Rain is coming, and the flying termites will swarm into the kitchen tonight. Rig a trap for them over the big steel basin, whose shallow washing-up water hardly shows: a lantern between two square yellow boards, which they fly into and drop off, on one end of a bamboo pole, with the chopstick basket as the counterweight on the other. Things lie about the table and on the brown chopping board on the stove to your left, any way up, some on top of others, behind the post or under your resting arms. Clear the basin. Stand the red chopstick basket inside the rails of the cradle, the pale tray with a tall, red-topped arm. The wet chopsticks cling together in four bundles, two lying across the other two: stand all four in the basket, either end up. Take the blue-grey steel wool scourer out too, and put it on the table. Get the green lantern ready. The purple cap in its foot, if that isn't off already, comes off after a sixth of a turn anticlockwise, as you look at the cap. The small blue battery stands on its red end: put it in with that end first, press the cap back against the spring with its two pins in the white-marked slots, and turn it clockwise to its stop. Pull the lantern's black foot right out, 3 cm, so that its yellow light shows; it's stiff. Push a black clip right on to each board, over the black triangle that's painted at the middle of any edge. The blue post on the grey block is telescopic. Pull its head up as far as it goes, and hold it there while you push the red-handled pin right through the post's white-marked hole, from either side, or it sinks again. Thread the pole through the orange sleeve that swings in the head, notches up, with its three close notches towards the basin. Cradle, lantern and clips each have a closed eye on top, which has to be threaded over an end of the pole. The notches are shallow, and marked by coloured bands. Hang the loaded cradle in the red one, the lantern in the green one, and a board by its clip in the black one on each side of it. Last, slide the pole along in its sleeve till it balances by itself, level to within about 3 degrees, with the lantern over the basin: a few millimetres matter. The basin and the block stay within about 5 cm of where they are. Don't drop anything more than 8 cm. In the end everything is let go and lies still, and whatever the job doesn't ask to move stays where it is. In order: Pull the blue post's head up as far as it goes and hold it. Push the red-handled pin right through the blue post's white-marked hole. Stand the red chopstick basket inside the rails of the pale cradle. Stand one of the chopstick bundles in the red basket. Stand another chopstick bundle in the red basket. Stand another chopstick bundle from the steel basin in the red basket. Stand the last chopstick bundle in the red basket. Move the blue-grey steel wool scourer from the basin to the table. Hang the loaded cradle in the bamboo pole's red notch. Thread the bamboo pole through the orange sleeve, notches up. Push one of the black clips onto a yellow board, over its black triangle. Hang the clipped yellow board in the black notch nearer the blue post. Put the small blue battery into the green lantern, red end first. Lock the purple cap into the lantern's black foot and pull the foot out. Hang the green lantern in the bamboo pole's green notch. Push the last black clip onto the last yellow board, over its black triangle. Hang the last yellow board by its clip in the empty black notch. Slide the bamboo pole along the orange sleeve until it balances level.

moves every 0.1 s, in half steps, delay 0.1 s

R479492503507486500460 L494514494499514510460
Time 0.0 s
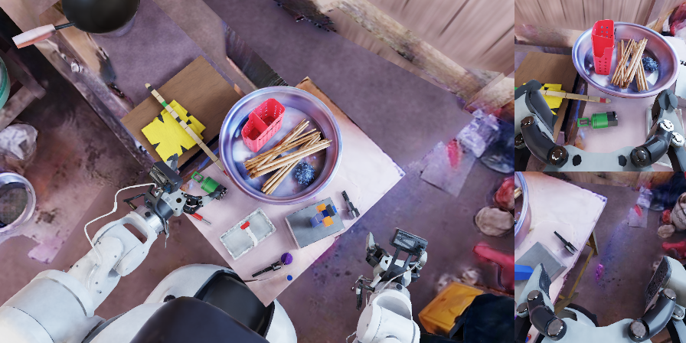C577 R584747266531560573592500461121e534737152 L469738307563527573576497435120e379714200

R456484507513474499460 L489530488497528518460
R449482504513470499460 L478538490498532524460
R446482503514470501471 L478538490500532523460
R451480503516470500483 L478538490500532523463
R448482502513470499493 L478540490498532524477
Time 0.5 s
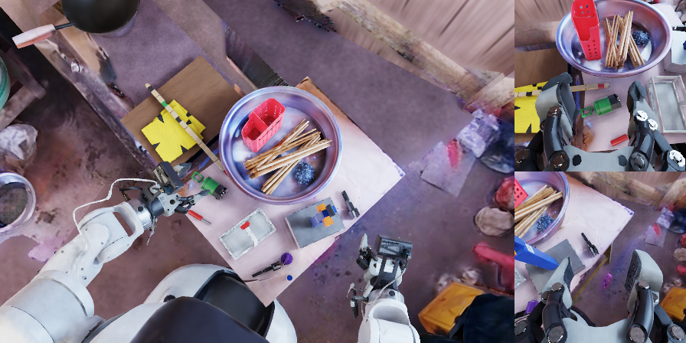C577 R571742269509549587599504487062e534736147 L466746303575541553555507417048e370710209

R451482503513470499500 L478538490497532523492
R449480504516468500500 L479534491497532523500
R451484503514470501500 L479536491500532523500
R449486504513470499500 L481534490500532523500
R448484507513470499500 L481536490497532523500
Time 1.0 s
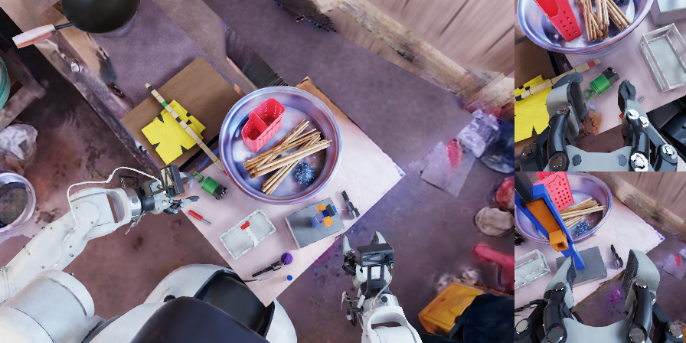C577 R557736270484537592599503516061e537734143 L461755299577557528526513404041e362705223

R448482507514470501500 L482534492499534522500
R448480507516468500500 L481536490499534522500
R448482507516468500500 L481536488497532523500
R471490505507482500500 L481536488497532523500e484458585
R492498502e525490495 L481536488499534522500e486450593
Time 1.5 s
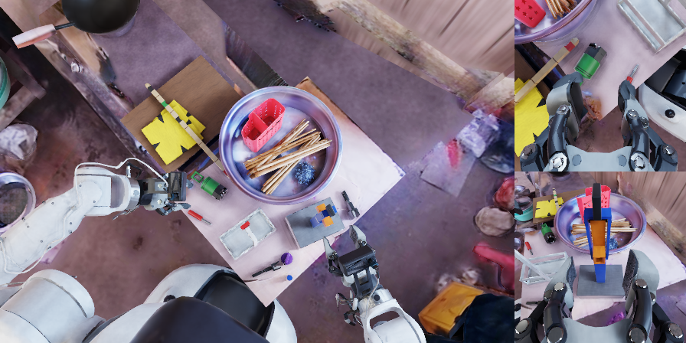C577 R545732271461526588592500540061e542733143 L457764296570572505495512401041e358700239

Re525488488 L479538487498534524500
L480538486498534524500
L485532490498532520500e512472574
L487528494498526517500e513470566
L486524496499520514500
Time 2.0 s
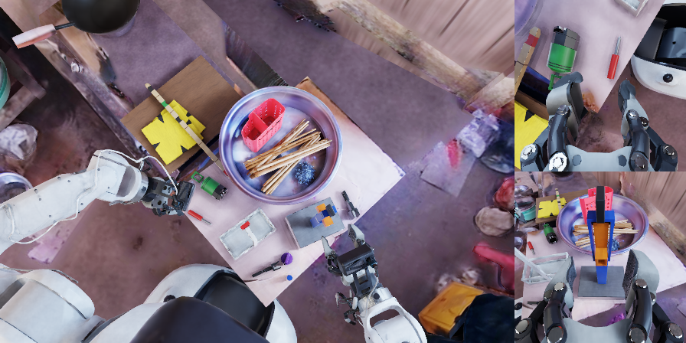C577 R545732271461526588592500540061e545732142 L453772292555582487468507406041e358693256

Re517490490 L494512497500512507500
Re522488490 L495510499499508505500e507484528
L495512496498510508500e509482532
L490514499499512510500
L494510497500512507500
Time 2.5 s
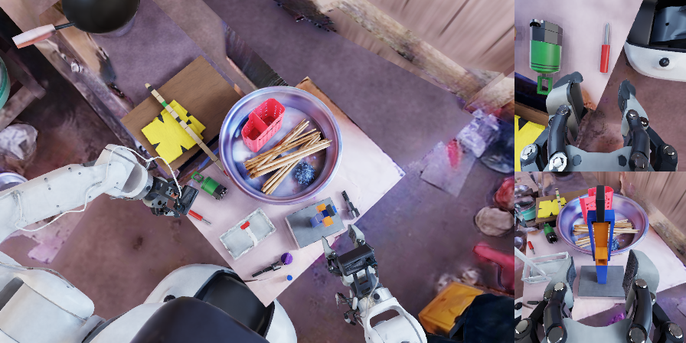C577 R545732271461526588592500540061e547730141 L450776291545587479455502411041e361690264

L494512497500512507500
L497512495500510507500e509490525
L500506500e506484522
Re510494494 L498500504
Re510494494
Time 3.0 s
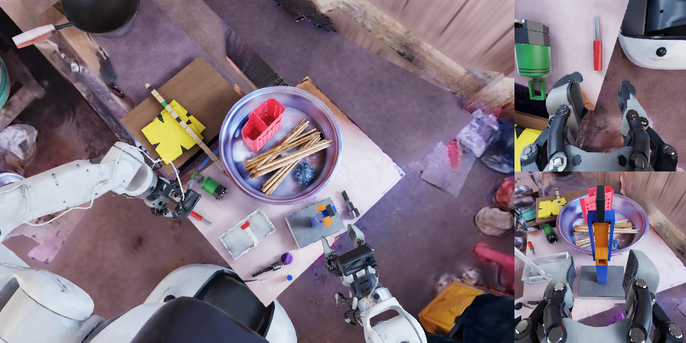C577 R545732271461526588592500540061e548730141 L449778290540588477450500414041e363690267

hold
hold
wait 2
R493504520 L507520496
R487508537 L517536493
R488508535 L519532489
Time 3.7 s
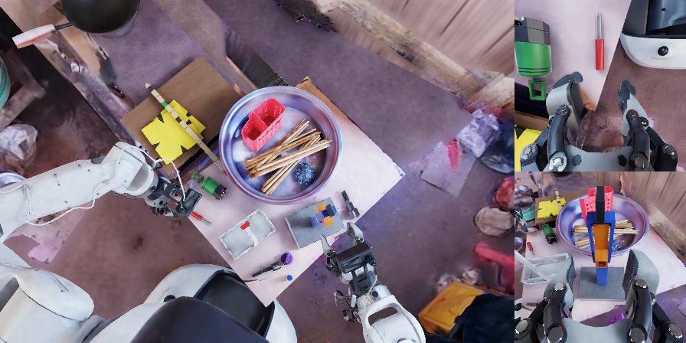C577 R543733275461526588592501540061e549730143 L450781290540589477450500413041e364691268

R491506528 L517524493e511502515
R492506526 L513522495e509494520
R492506523 L507520496
R495504519 L509516499
R497504515 L511512498
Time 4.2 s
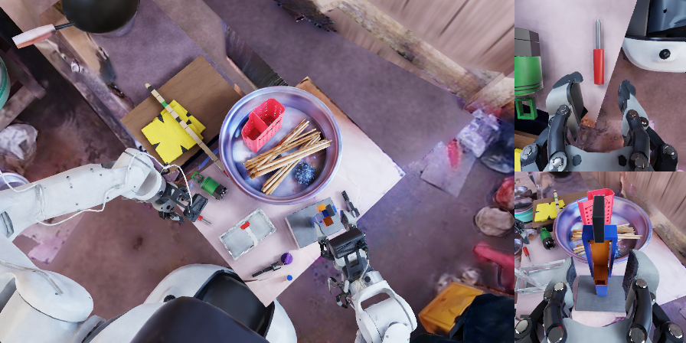C577 R541734280461526588592501540061e548733149 L453786289540589477450500414041e367694269

R496504514 L510510497e506494510
R496504514 L509512495e506492515
R496504514 L505512497
R498504513 L504510500
R498502508500502500460 L506506499501498497460
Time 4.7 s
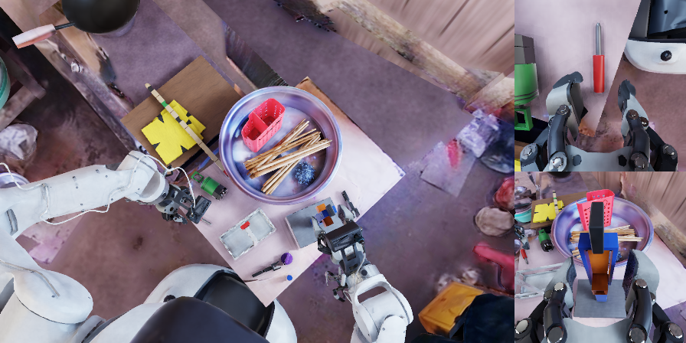C577 R540736283461526588592501540061e548734152 L454789288540589477450500414041e368694271

R500500504500502500460 L503504498501498497460
R500498500500500500460 L500504496498500501473
R503500501500500500465 L498502497498500501489
R503500501500500500465 L498502497500500500489
R503500501499500498465 L498502497500500500489
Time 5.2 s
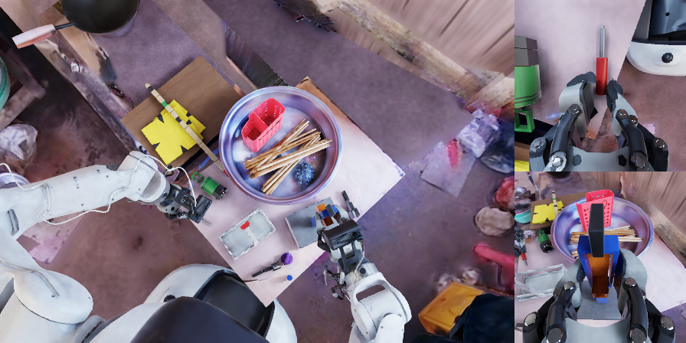C577 R540736284461526588592501540036e547734152 L455789288541588477451501413012e368695271

L499502498
hold
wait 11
R500474500 L502472496497500502490
R500450500 L506440494494498501490
R500430500 L530418496487490498490
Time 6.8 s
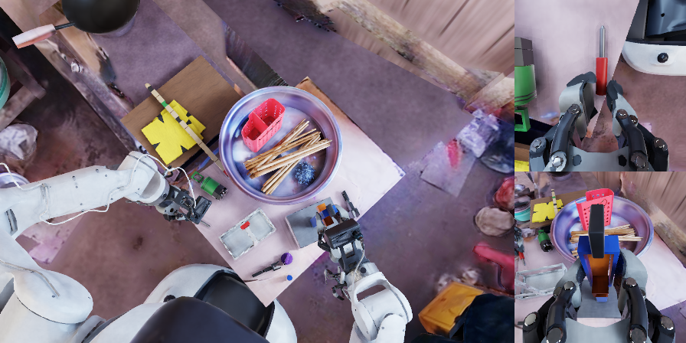C577 R540732284462528588592501540036e549734153 L455785287540588474451497413012e368693272

R500428500 L544420493477484500490
R500430500 L554426490471482498490
R500432500 L558430492473482497490e520494528
R500446500 L556440493472480500490e526498529
R500458500 L555446496471482503490
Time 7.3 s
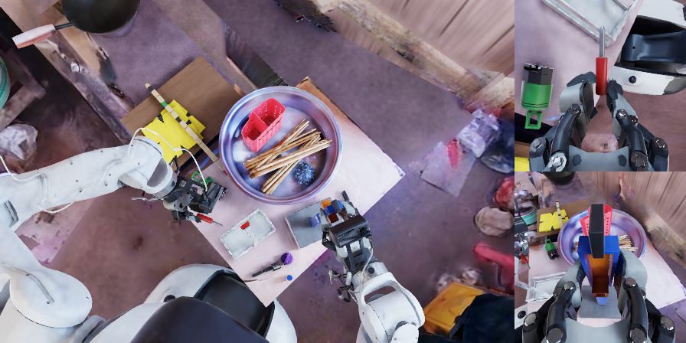C577 R540717284462528588592501540036e553733157 L466767282545580459467472410012e371692276

R500466500 L563452501470482501490
R500468500 L569458504471480498490
R500478500 L572468509470480501490
R500488500 L573474511470482501490
R500490500 L547484510484488500490
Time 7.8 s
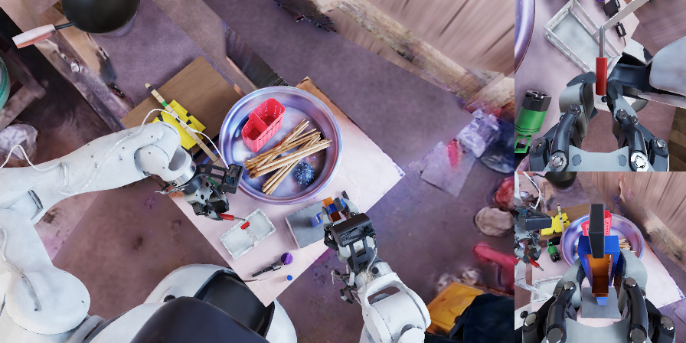C577 R540713283462528588592501540036e555732159 L480759282551568448481450416012e380696281

R500490500 L548490512484488500490
R500490500 L563490513475484501490
R500490500 L553490511481488499490
R500490500 L553492511479488500490
R500490500 L567492508471484503490
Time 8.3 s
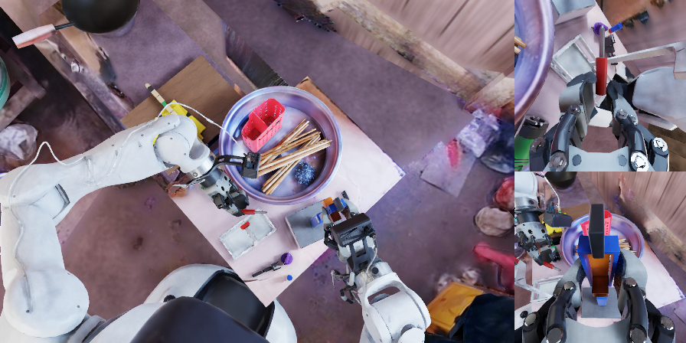C577 R540713283462528588592501540036e555732159 L494756285557558441491433426012e392702284

R500490500 L575492498469480502490
R500490500 L570492494469480502490
R500490500 L562494483469480502490
R500490500 L560494475469480502490
R500490500 L549494469470480501490
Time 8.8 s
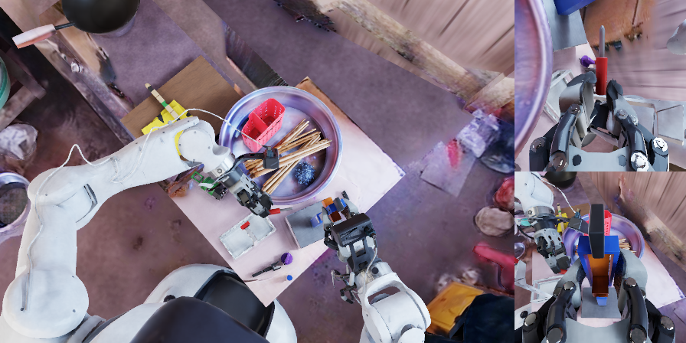C577 R540713283462528588592501540036e555732159 L509755282566543438503417445012e401708284

R500490500 L539494468475482501490
R500490500 L531494473481486499490
R500490500 L526492476486490499490
R500490500 L521492481488492500490
R498490501 L516492484490492499490
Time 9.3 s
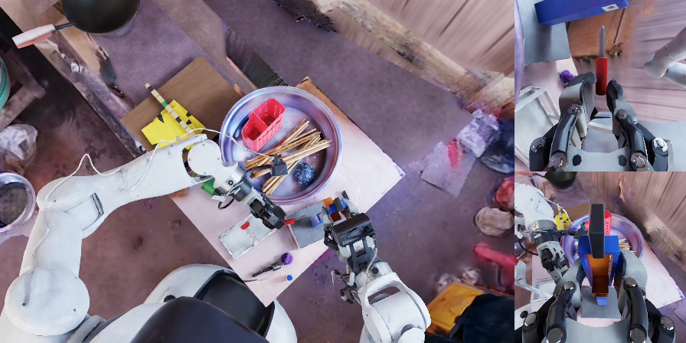C577 R540713283462528588592501540036e555732159 L517755275573533440511408463012e403713280

R500490500 L514492488492494498490
R500490500 L512494489493494500490
R500490500 L513492490493494500490
R500490500 L512492489493494500490
R500490500 L513492490493496500490
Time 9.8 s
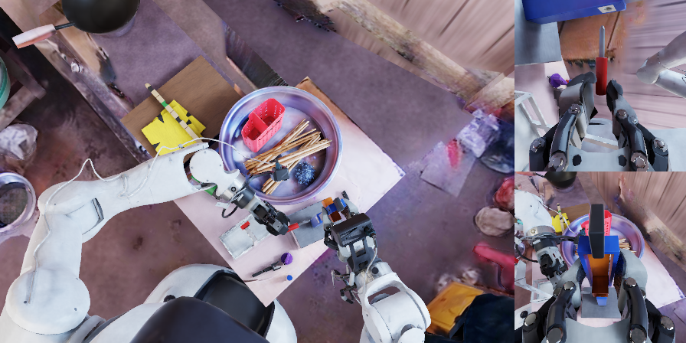C577 R540713283462528588592501540036e555732159 L520754272576529442513406470012e403714278

R500490500 L509494495
R498490501 L505494501
R498490501 L502496503
R500490500 L502496503
R500490500 L502496503
R500490500 L502496503
R498490501 L504496502
R500490500
R500490500
R498490501
R498490501
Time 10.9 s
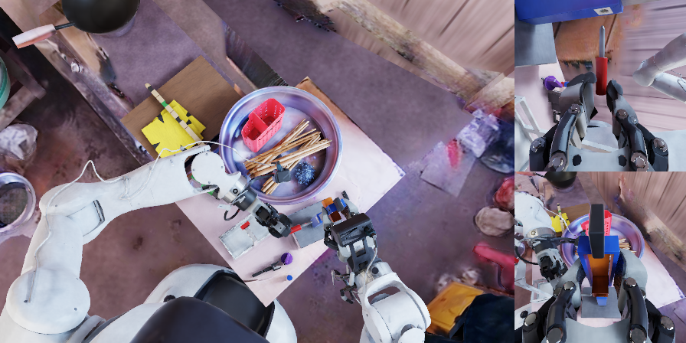C577 R540713283462528588592501540036e555732159 L521754271577527442512405472012e404715278

R500490500
R500490500
R498490501 L509498504
R498490501 L517494509
R500490500 L518496508
R500490500 L516500507
R498490501 L516502507
R498490501 L518500508
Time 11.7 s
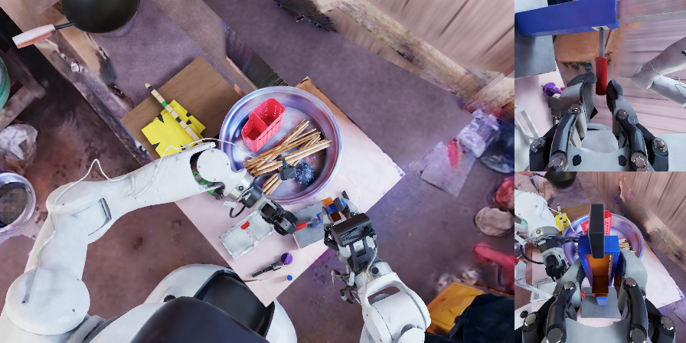C577 R540713283462528588592501540036e555732159 L525753273577527442513405472012e407715279

R500490500 L521500509
R500490500 L520500507
R498490501 L517500506
R498492501 L508500502
R498492501 L509500504
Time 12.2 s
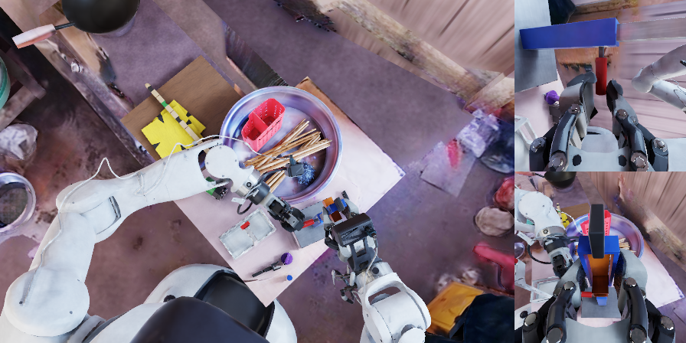C577 R540713284462528588592501539036e555732159 L529753275577527442513405472012e412716280

R496492500 L512500505
R496492500 L516500507
R496492500 L514500508
R496492500 L508500507
R496494500 L502500503
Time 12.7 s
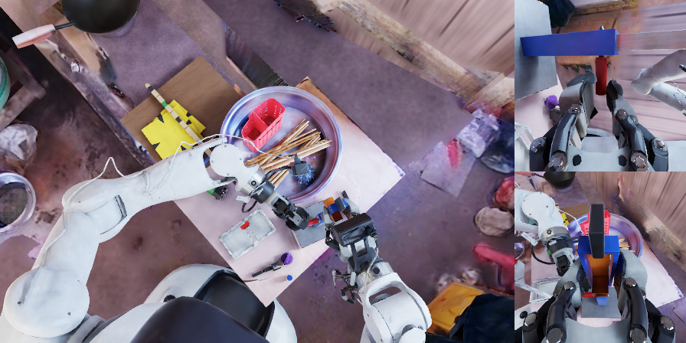C577 R541713284462528588592501539036e555732159 L532753276576527442513405472012e415715280

R496494500
R496494500
R496494500
R496494500
R496494500
R496494500
R496494500
R497494499
R497494499
R497496499
R498496501
R498496501
R498496501 L501500502501500502523
R498496501 L501500502501500502523
R498496501 L500500500500500500519
R498496501 L499504494
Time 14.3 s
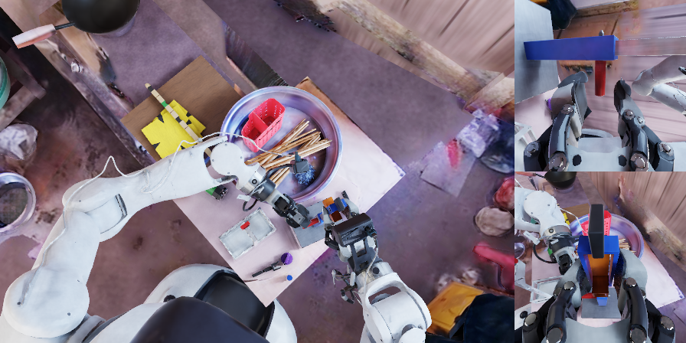C577 R540713284462528588592501540035e555732159 L532753277577528442513405471033e415715280

R498496501 L499504494
R498496501 L500502496
R500496500
R500502500503500501527 L481494511
R500508500503500501528 L462486526
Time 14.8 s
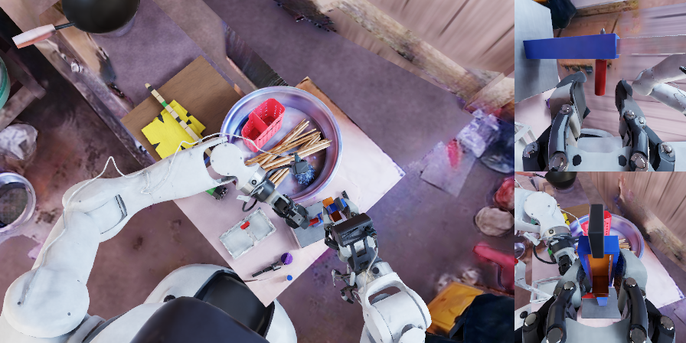C577 R540711284461525589592500540038e555732159 L531753276576528442513405471034e413715280

R502516499497502499524 L452482541
R511550498485504497506 L451480540
R519544480485504497500 L470488524
R526540464486504499500 L490496510
R529540462486504496500
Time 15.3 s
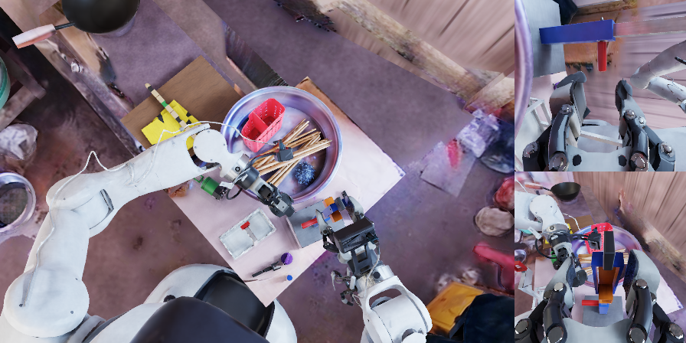C577 R539706282460520589591499541062e554732158 L522750283577528442513405471034e408713282

R522544478485504497500
R520544482485504497500
R520544479485504497500
R520544479486502496500
R520544482487502498500
